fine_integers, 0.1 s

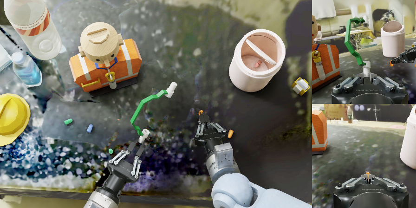R 486 -181 36, 86 0 -51, 0 -100 0, 3. L 428 6 88, 76 -62 -20, -65 -75 -14, 15. Camera 160 19 1231, 30 -6 -95, -19 -98 0
48587,-18137,3627,-27214,6,-15593,310,42845,582,8757,20125,-8843,17280,1480

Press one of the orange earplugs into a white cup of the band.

47926,-16182,6609,-26280,-230,-14256,148,42846,583,8758,20128,-8847,17276,0
